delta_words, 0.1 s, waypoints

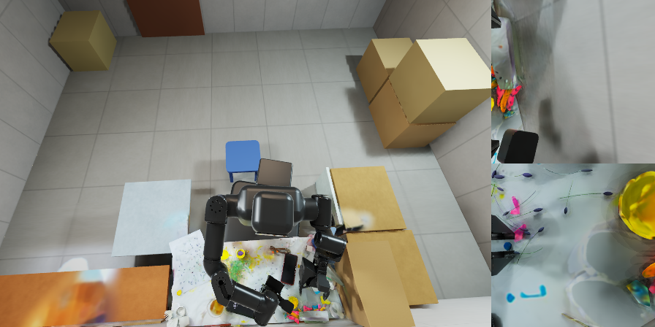R 121 1480 -82, -2 100 -1, -51 -1 -86, 11. L 320 1285 -99, -15 57 -81, -98 0 19, 105. Camera 1494, 0 90 44, 100 0 0

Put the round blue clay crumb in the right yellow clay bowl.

R down 2 tipaway 0 open 1
